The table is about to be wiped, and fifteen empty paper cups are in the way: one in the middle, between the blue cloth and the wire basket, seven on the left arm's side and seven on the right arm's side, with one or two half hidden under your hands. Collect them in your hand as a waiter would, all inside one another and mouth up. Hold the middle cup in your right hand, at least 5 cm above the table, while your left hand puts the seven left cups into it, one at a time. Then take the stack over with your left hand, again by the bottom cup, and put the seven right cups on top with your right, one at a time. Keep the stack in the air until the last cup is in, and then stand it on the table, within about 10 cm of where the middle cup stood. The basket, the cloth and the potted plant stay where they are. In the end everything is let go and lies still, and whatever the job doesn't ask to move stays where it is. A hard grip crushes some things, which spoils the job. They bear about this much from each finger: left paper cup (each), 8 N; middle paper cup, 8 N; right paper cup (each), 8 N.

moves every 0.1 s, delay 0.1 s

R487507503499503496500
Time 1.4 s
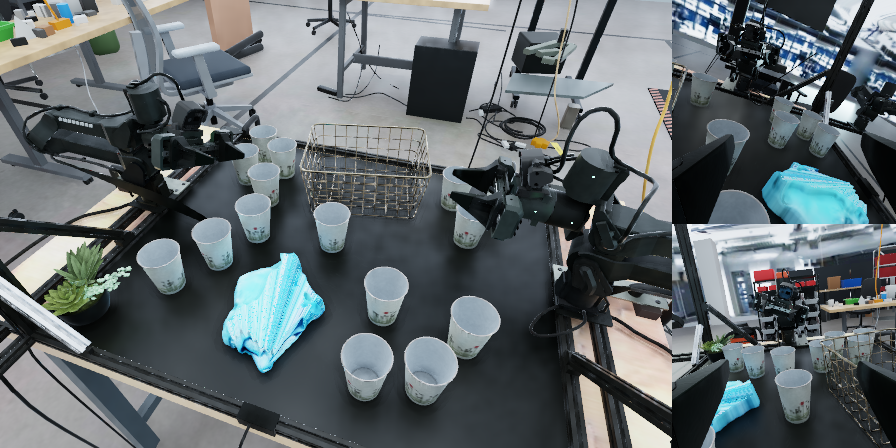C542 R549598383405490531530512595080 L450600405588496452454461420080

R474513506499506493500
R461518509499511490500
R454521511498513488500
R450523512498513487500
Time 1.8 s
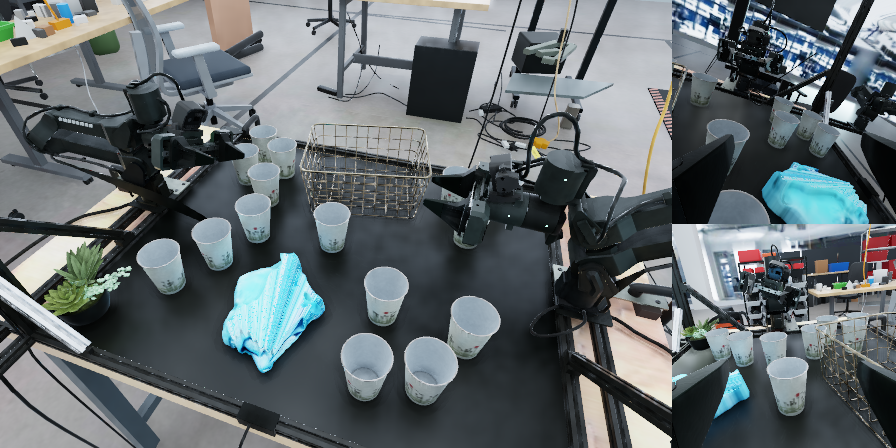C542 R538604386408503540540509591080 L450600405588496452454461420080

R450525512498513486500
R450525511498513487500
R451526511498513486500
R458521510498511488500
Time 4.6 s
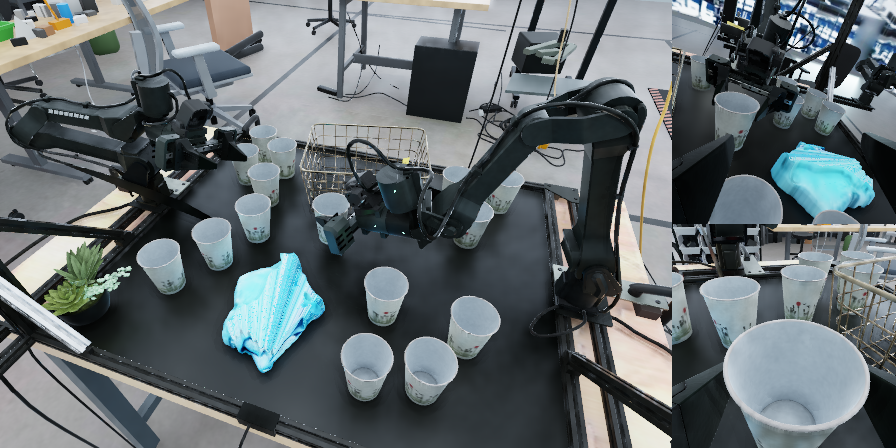C542 R496624399422531555557496582072 L451604405584512447453468418080

R488482482500483500500 L503517502519509513500
R485486477500483500500 L503517502519509513500
R484489475500484500500 L503517502519508513500
R485490476500485500500 L503516502519508513500
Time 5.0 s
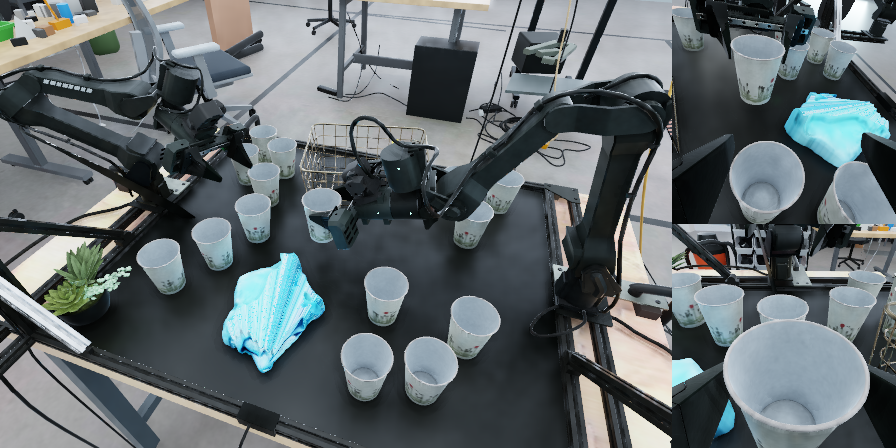C542 R491618392412532535536497593072 L452610405572540444447481417080

R486491478500487500500 L503515503519508513500
R492495488500492500500 L503516504519508513500
R497498496 L503516503518508513500
L502514503516507511500
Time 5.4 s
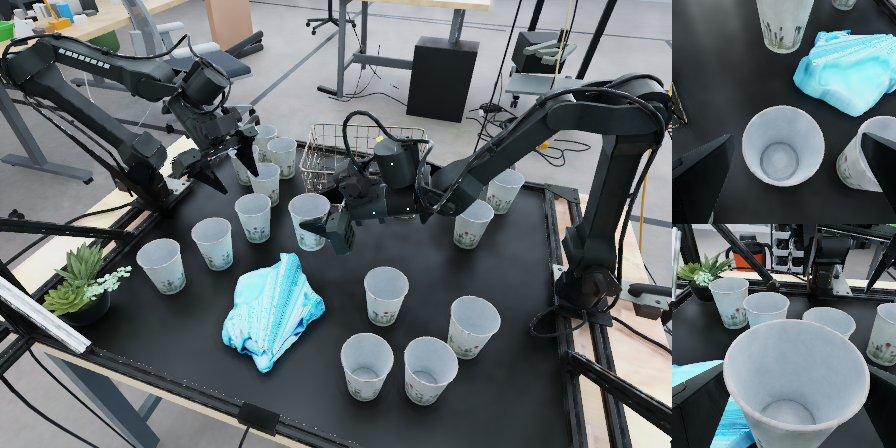C542 R486615385408532521521497598072 L453618407555568451440491420080

L502511502513506509500
L501506501507503505500
L500502500502501502500
hold
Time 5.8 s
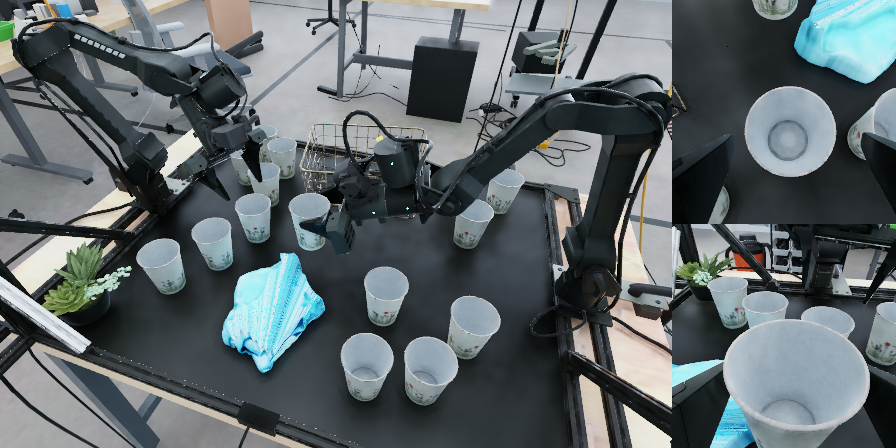C542 R486615385408532521521497598072 L453622407545579458435496424080

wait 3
L503508499
L507516499
L510522495
L512522491
